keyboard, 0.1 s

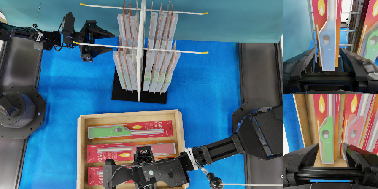R 17 801 -44, 1 100 0, -6 0 100, 50. L -110 764 412, 100 -1 -7, -7 -1 -100, 49. Camera 916, 1 96 27, 100 -1 0

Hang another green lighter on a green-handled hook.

R> f3 s1
